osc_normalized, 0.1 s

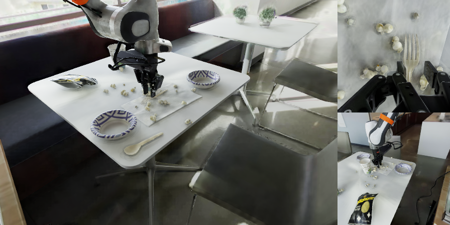R 627 107 38, -2 0 -100, -18 98 0, 36. Camera 218 -531 473, 51 64 -58, 78 -63 -2

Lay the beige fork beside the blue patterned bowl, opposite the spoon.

[-0.008, -0.002, -0.004, 0.000, 0.000, 0.000, 0.17]
